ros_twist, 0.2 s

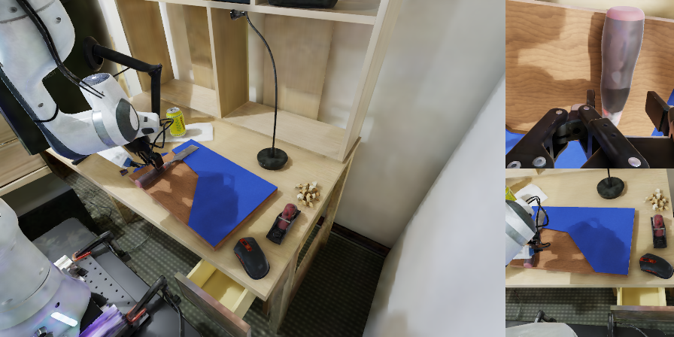R 415 184 66, 23 7 -97, -2 100 7, 54. Camera 82 -477 616, 61 44 -65, 58 -82 -1

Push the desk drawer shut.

twist: {linear: {x: 0.014, y: -0.109, z: 0.071}, angular: {x: -0.07, y: 0.19, z: -0.01}}
gripper: {position: 0.054}
